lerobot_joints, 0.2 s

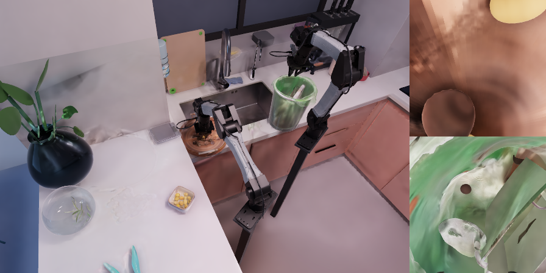R joints -30 81 78 -76 0 18, 236 -387 196, 17 -10 -98, -74 -67 -6, 29. L joints -25 163 130 -52 0 10, 484 23 -118, 9 -4 -100, -57 -82 -2, 24. Camera -139 727 969, 43 -49 -76, -75 -66 0
{"right_j1.pos": -30.2, "right_j2.pos": 80.8, "right_j3.pos": 77.7, "right_j4.pos": -75.7, "right_j5.pos": 0.0, "right_j6.pos": 17.9, "right_grip.pos": 30, "left_j1.pos": -25.2, "left_j2.pos": 162.7, "left_j3.pos": 130.4, "left_j4.pos": -52.0, "left_j5.pos": 0.1, "left_j6.pos": 9.6, "left_grip.pos": 24}

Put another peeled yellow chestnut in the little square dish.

{"right_j1.pos": -30.2, "right_j2.pos": 80.8, "right_j3.pos": 77.7, "right_j4.pos": -75.7, "right_j5.pos": 0.0, "right_j6.pos": 17.9, "right_grip.pos": 29, "left_j1.pos": -25.2, "left_j2.pos": 162.9, "left_j3.pos": 129.8, "left_j4.pos": -51.6, "left_j5.pos": 0.1, "left_j6.pos": 9.5, "left_grip.pos": 24}
